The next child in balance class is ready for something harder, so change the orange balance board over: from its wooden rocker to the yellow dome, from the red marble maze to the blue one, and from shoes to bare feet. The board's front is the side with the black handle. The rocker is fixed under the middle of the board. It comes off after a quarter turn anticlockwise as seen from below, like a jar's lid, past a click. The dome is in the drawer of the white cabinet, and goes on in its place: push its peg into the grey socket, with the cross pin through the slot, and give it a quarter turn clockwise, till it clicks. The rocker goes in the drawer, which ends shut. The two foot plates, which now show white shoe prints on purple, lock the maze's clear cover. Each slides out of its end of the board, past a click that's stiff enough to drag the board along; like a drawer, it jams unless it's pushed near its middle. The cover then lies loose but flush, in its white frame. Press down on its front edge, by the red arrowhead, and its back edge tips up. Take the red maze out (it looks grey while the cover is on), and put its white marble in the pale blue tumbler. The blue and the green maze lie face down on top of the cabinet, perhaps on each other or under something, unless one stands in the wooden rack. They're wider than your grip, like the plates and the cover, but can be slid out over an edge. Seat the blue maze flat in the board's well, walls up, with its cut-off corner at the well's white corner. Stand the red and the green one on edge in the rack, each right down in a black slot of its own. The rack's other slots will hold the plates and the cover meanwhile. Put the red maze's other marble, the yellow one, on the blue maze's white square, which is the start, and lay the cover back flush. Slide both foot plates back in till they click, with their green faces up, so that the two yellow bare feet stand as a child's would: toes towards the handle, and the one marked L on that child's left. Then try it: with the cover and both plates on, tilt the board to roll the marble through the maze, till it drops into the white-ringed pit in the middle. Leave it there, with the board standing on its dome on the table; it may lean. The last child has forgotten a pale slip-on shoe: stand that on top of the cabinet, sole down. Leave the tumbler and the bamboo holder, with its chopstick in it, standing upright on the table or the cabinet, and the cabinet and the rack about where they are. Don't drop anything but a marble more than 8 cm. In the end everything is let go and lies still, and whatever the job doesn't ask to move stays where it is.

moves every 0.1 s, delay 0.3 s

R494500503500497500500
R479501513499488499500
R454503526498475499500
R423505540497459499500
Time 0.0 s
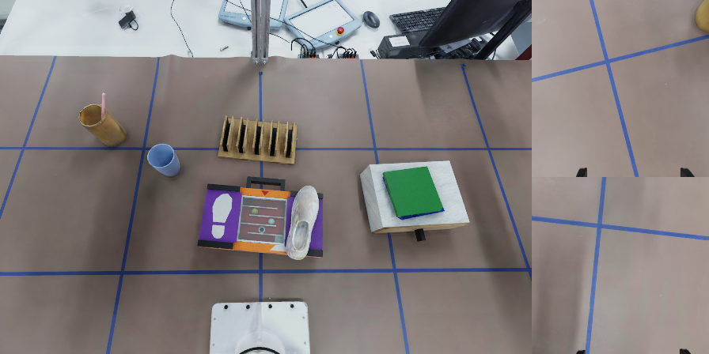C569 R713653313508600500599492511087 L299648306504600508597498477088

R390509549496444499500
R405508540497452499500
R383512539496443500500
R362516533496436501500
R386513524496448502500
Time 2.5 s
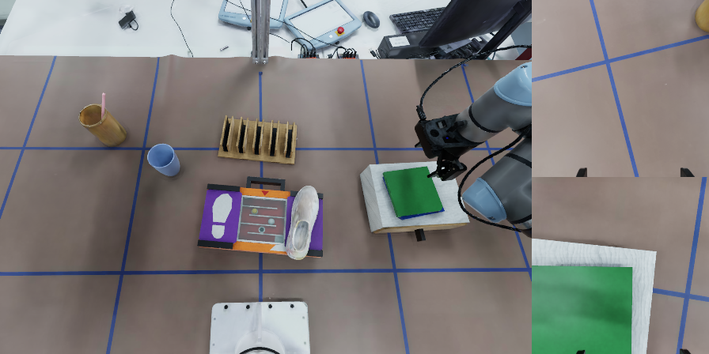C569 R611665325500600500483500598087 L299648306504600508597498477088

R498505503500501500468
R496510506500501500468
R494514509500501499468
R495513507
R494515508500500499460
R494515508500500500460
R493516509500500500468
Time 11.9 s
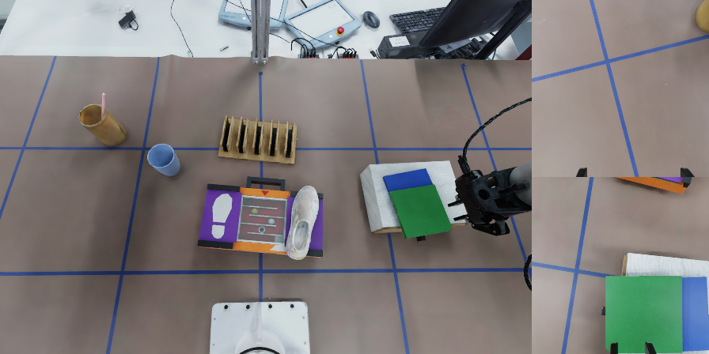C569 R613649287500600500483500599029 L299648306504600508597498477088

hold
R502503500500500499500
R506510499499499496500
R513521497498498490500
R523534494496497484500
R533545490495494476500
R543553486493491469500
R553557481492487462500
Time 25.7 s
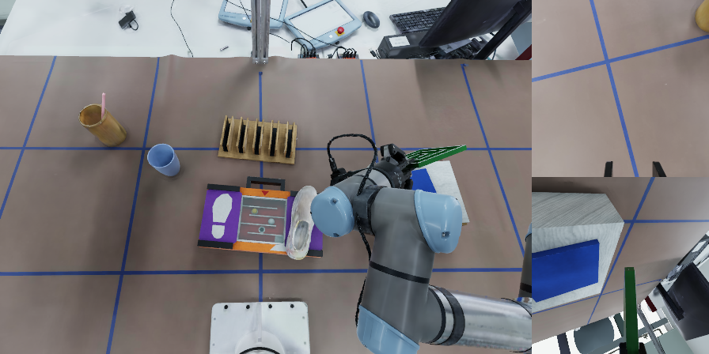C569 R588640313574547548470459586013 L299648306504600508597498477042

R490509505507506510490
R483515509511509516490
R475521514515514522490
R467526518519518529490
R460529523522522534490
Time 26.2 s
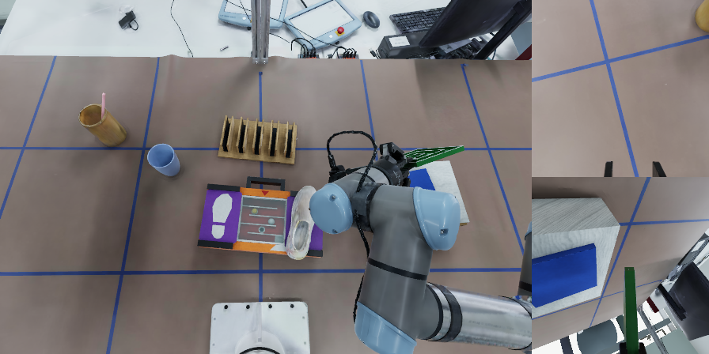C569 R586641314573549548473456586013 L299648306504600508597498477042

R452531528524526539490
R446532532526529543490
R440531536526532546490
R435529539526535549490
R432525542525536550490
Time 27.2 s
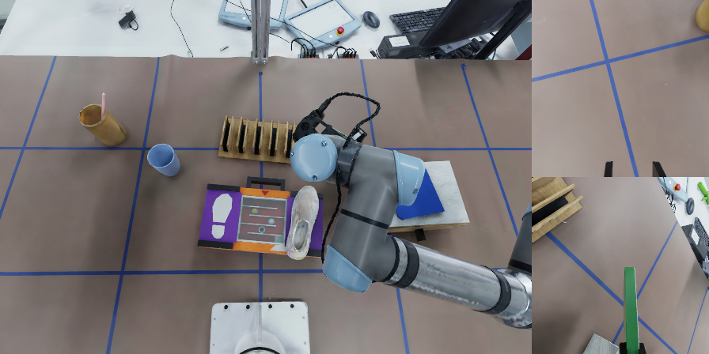C569 R557657331545578543563438546013 L299648306504600508597498477042

R442497539510530541490
R449495534508526536490
R457493529505522531490
R465493523504517525490
R475494516502512518490
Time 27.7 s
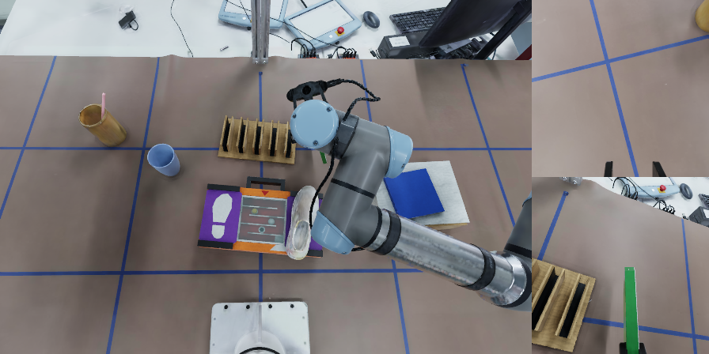C569 R539659343522587544594469513013 L299648306504600508597498477042

R484496510501508512490
R491498506501504507490
R495499503500502503490
R498500501
hold
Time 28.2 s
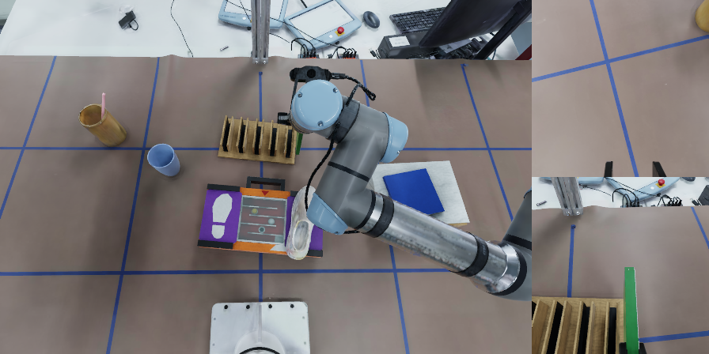C569 R527657351506589545600497492013 L299648306504600508597498477042

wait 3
R496501500
R493503501501500501490
R490504501
R487506502
R488509501
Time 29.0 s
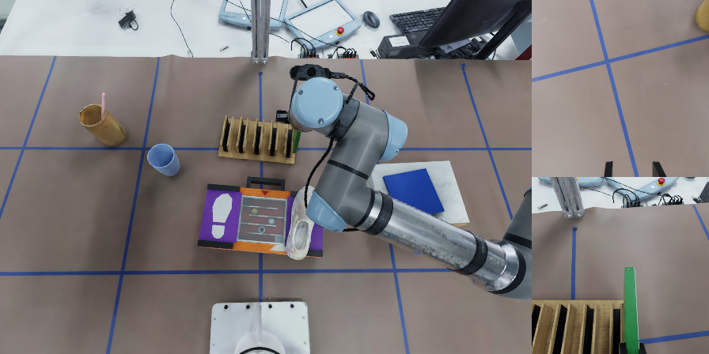C569 R526657351505589545600499491013 L299648306504600508597498477042

R490512501
R493515500
R496517500
R497514500
R498514499
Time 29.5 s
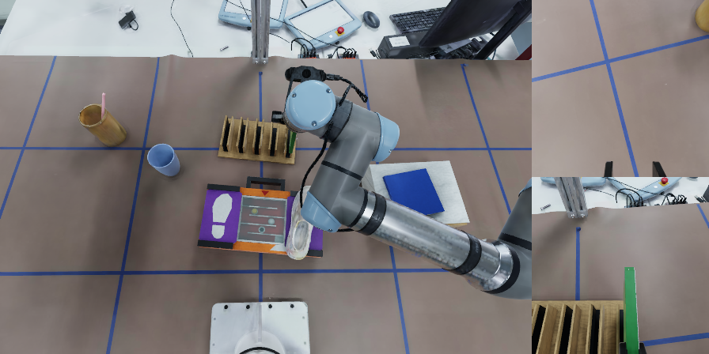C569 R524659352504589546600500491013 L299648306504600508597498477042

R499514499
R500514499
R501514499
R501514499
R501513499
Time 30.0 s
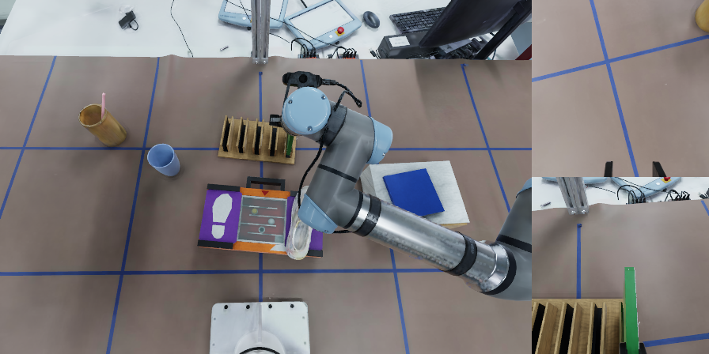C569 R522663352504589546600500491013 L299648306504600508597498477042

R501512499
R501511499
R501510499
R501509499
R501509499
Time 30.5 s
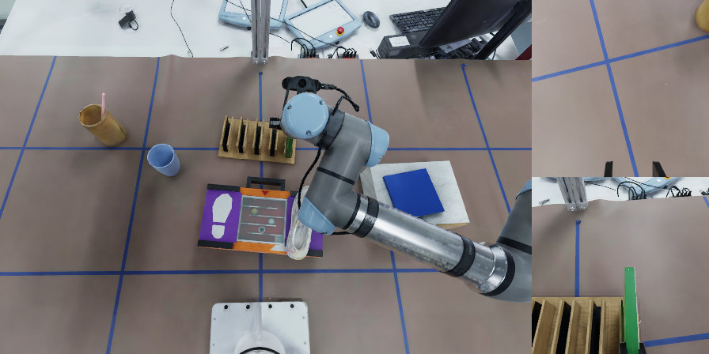C569 R522667352504589546600500491013 L299648306504600508597498477042

R500508499
R500508499
R500507499
R501506499
R501506499
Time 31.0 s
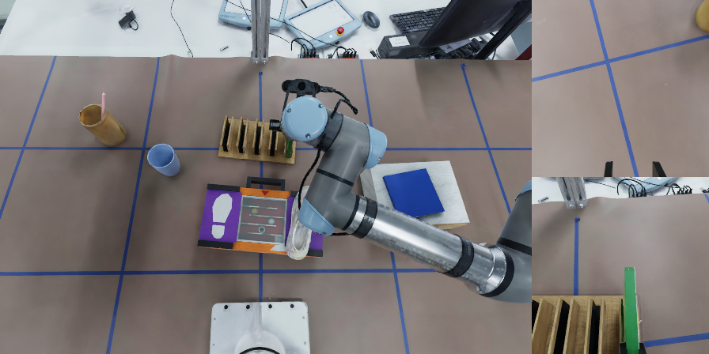C569 R522669352504589546600500491013 L299648306504600508597498477042

R501506499
R501506499
R501506499
R501506499
R501506499
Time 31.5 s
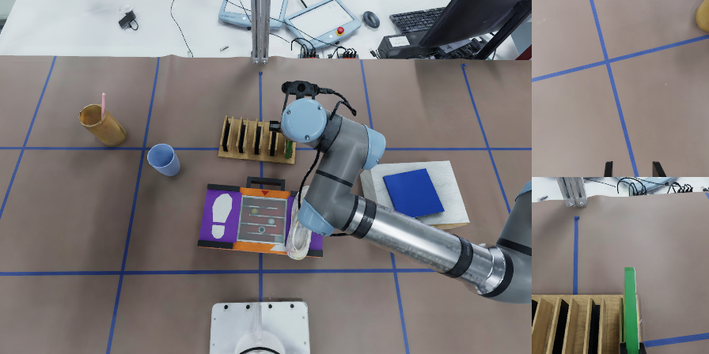C569 R522670352504589546600500491013 L299648306504600508597498477042

R501506499
R501506499
R500506499
R500505499
R500504499
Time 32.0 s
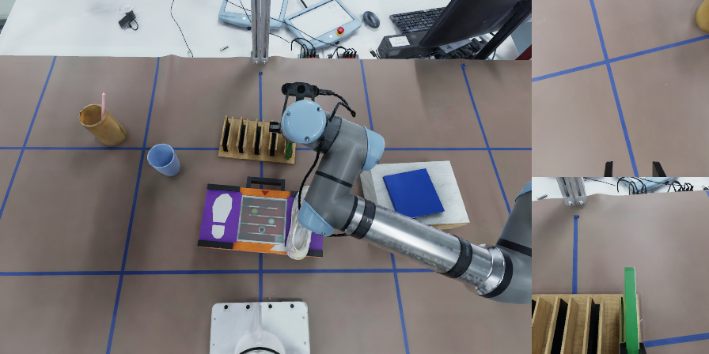C569 R522671352504589546600500491013 L299648306504600508597498477042

R500503499
R500502499
R500502499
hold
hold
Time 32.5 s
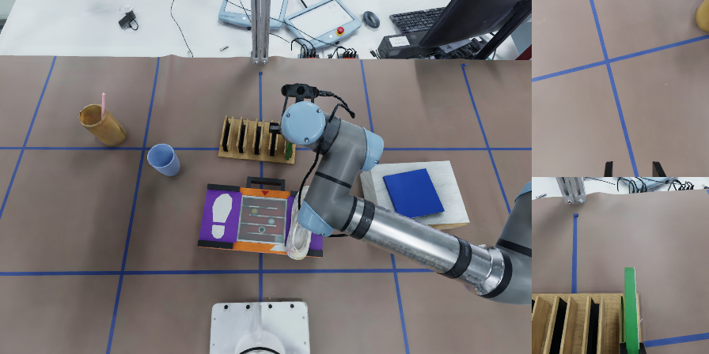C569 R522672352504589546600500491013 L299648306504600508597498477042

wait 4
R500499500500501500515
R500499500500501500515
R500499500500501500515
R500499500500500500515
R499499500500500500512
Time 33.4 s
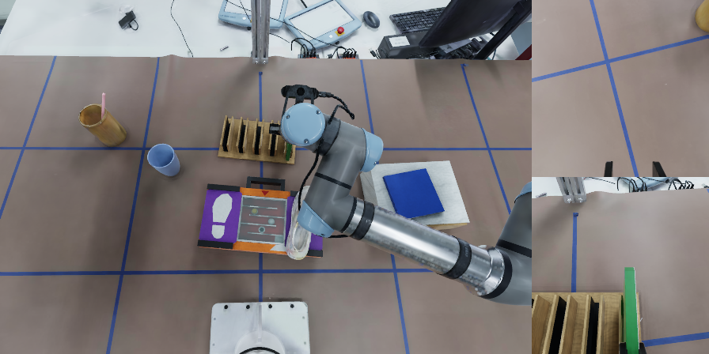C569 R522673352504589546600500491013 L299648306504600508597498477042

hold
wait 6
R501478500
R501457500
R501436500500500500507
R501422501500500500507
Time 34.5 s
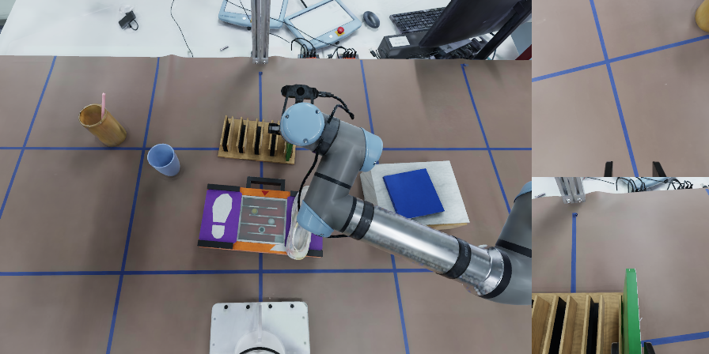C569 R522673352504589546600500490027 L299648306504600508597498477042

R501415500500500500512
R501412500500500500512
R501432500499480490508
R501453500498460479505
R501473500497441469500
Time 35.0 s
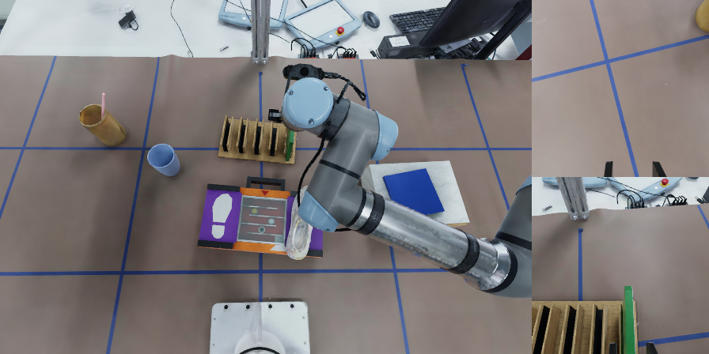C569 R522655352504589546600500491033 L299648306504600508597498477042

R501487501496428462500
R501494501496421459500
R501497501496418457500
R501498501496435467500
R501499501497453476500
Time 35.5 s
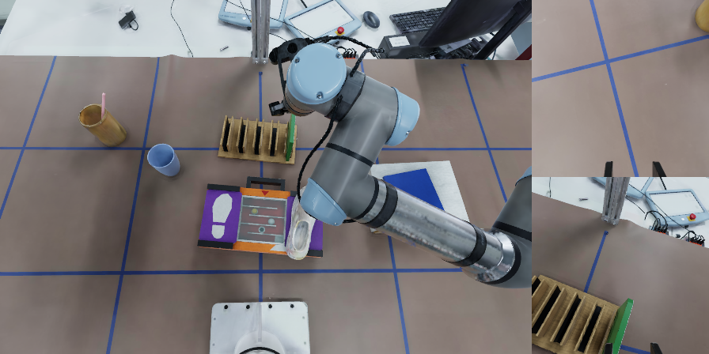C569 R522641352504589546592479532039 L299648306504600508597498477042

R501499501498471485500
R501500501499484492500
R501500501500493496500
R501500501500497498500
hold
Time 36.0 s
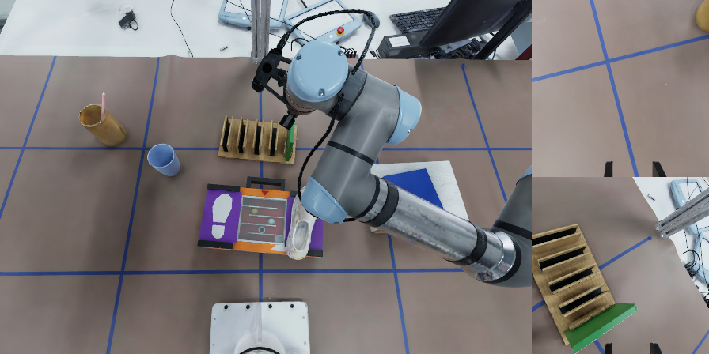C569 R522640352504589546550459576039 L299648306504600508597498477042

hold
hold
hold
R505503500499500500500
R518510499497497498500
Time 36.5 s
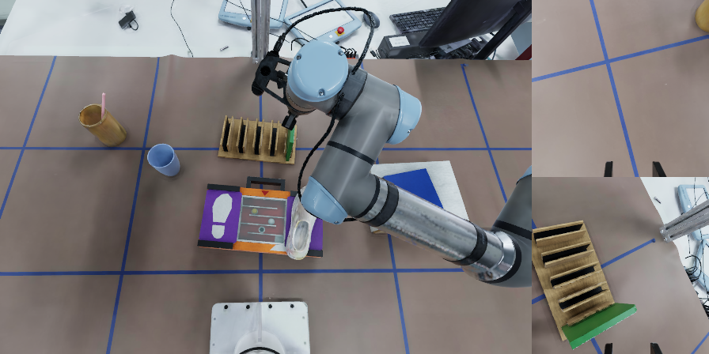C569 R522640352504589546544457579039 L299648306504600508597498477042

R538521496494493495500
R562533493490488493500
R585543487486483491500
R606549481482478490500
R623552473479475490500
R598539476483480493500
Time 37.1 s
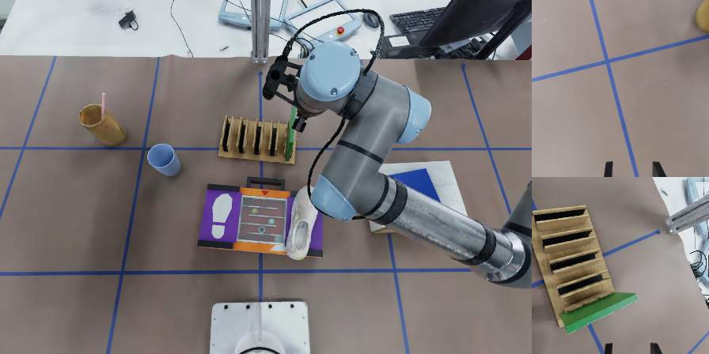C569 R530645352505590542538459583039 L299648306504600508597498477042

R604537469482478495500
R608533461481477496500
R615530452480475498500
R591522460484480499500
R589518455485480501500
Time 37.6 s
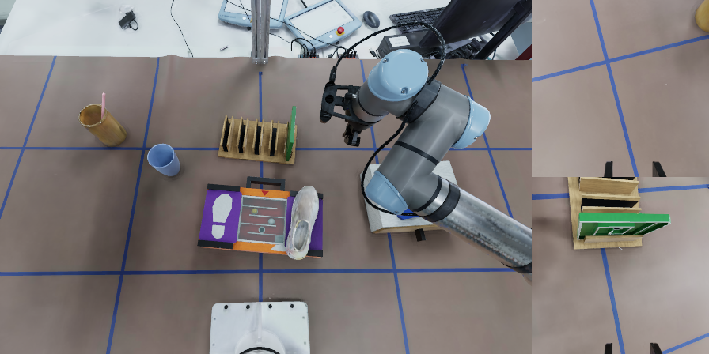C569 R562658346507596526515473595039 L299648306504600508597498477042

R583513454486481503500
R579510452486481504500
R569507455488483504500
R553504463490487504500
R534502475494491503500
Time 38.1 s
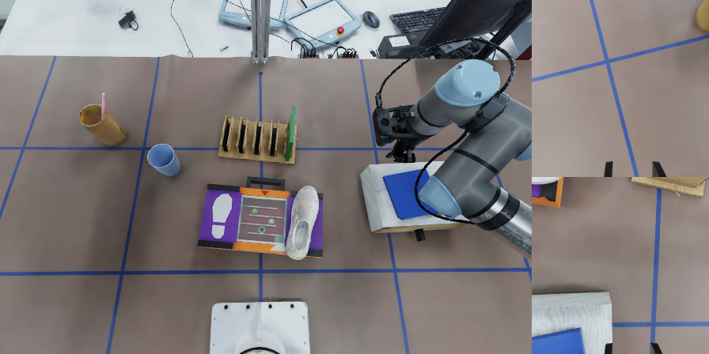C569 R589665335504599511494489599039 L299648306504600508597498477042

R519500484496495502500
R509500491498497501500
R504499495
R501499497
R501499498
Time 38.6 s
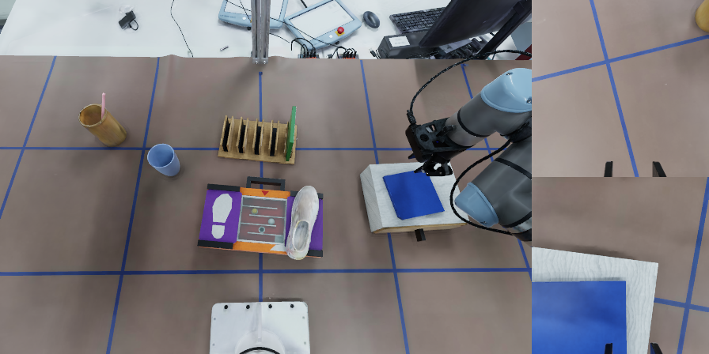C569 R607667324500600501480499598039 L299648306504600508597498477042

hold
hold
hold
hold
hold
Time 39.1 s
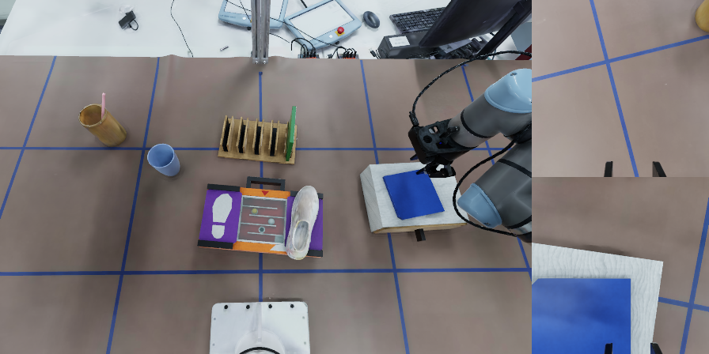C569 R608667323500600500479500598039 L299648306504600508597498477042

R499506504500501500485
R498511507500501500485
R497516510500501500485
R496519511
R496521512500500500480
R496521512500500500486
R496522511500499500475
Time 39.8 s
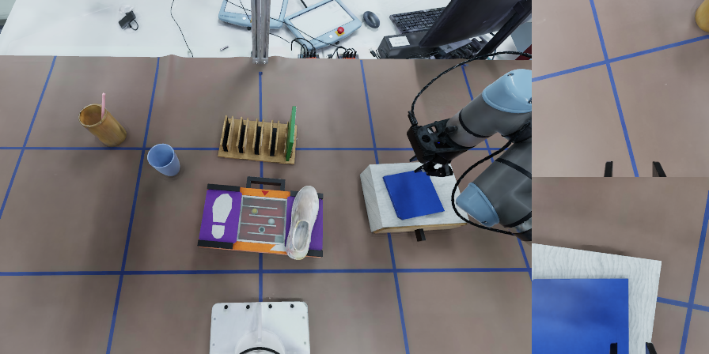C569 R607668324500600500480500598027 L299648306504600508597498477042

R496523511500499500475
R497520509500500500484
R498520506500500500490
R499519503
R499519500
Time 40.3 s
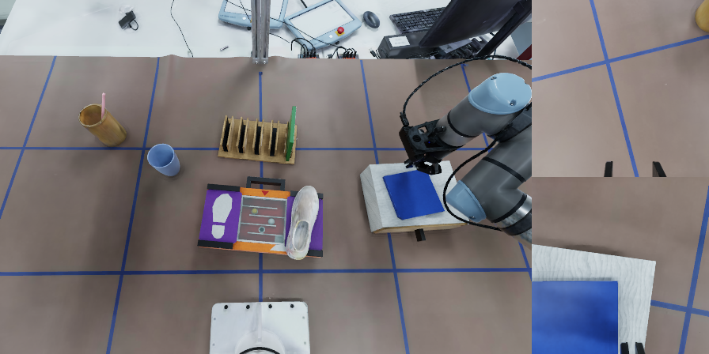C569 R606674327500600500480500598010 L299648306504600508597498477042

R499519499
R501515493
R502511487
R503507484
R504504481
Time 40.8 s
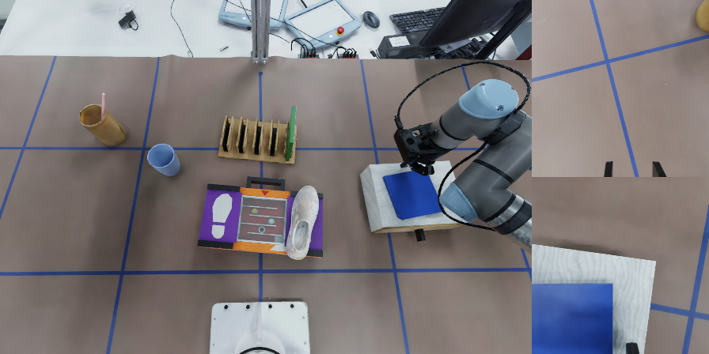C569 R606679328500600500480500598000 L299648306504600508597498477042

R503502479
R503501480
R503501479
R503501478
R503501479
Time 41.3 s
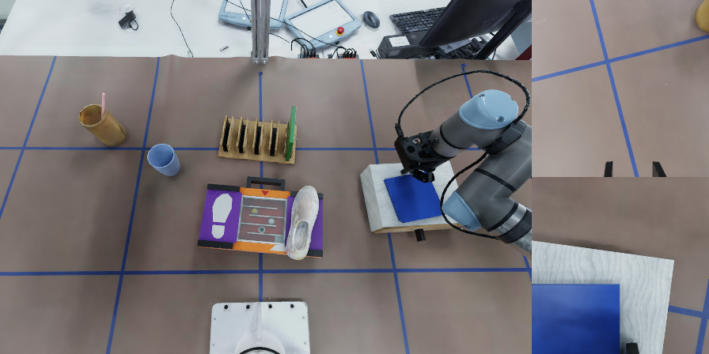C569 R607682324500600500480500598000 L299648306504600508597498477042

R504501478
R504500478
R503500479
R502500485
R501500490
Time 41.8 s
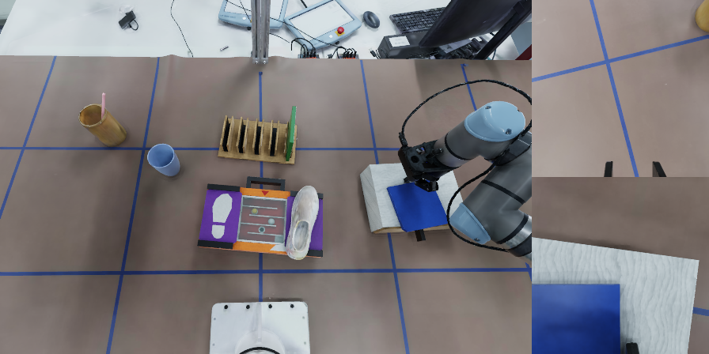C569 R608682318500600500480500598000 L299648306504600508597498477042

R500491498
R499481505
R501469492500500500514
R504459477500500500507
R507454462500500500515
